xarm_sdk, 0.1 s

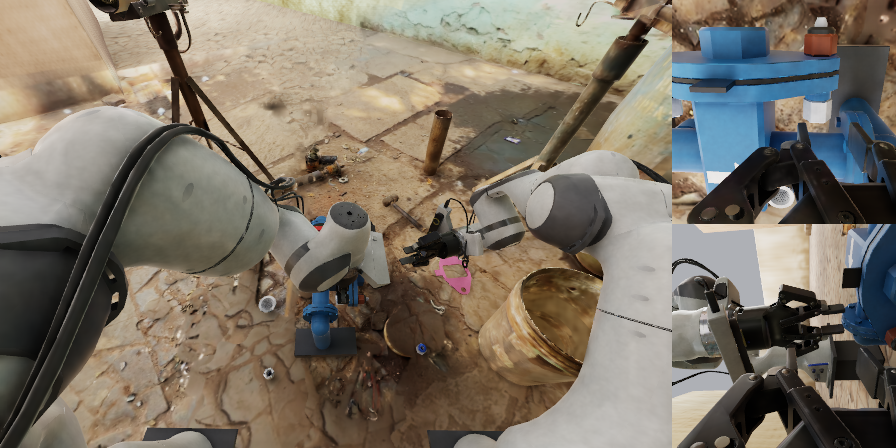R 472 -207 285, -31 95 5, -7 3 -100, 50. L 383 -19 244, 6 4 -100, -100 -4 -6, 36. Camera 60 -12 919, 64 1 -76, 1 -100 -1
right.set_servo_cartesian([472.0, -207.5, 285.4, -87.1, 3.0, 18.4])
right.set_gripper_position(487)
left.set_servo_cartesian([383.2, -19.0, 244.2, -176.5, 1.9, -87.8])
left.set_gripper_position(348)

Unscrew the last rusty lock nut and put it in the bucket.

right.set_servo_cartesian([447.4, -182.4, 256.0, -88.3, 11.9, 13.2])
right.set_gripper_position(486)
left.set_servo_cartesian([383.5, -19.2, 244.1, -176.5, 1.9, -87.8])
left.set_gripper_position(353)
